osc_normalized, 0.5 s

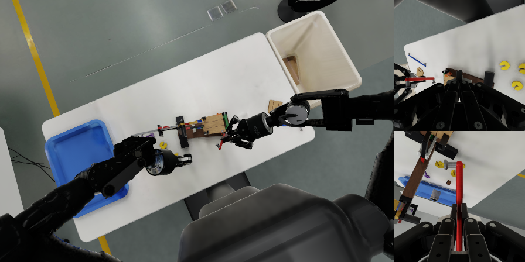R 254 -66 207, -1 76 -65, -94 -23 -27, 8. L 223 87 237, -19 -48 -86, 10 86 -50, 0. Camera 235 51 926, 11 -4 -99, -33 -94 0

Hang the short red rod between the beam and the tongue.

[0.149, 0.327, -0.238, 0.383, 0.220, -0.212, 1.00, 0.000, 0.000, 0.000, 0.000, 0.000, 0.000, 1.00]
